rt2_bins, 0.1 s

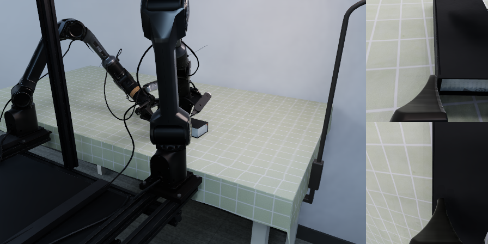R 266 -173 52, 42 20 -88, -91 8 -41, 53. L 288 -76 20, -6 -84 -53, -100 7 0, 66. Camera -596 -685 462, 79 47 -39, 51 -86 0

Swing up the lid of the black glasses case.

0 132 128 135 126 131 127 123 128 128 128 128 128 128 99
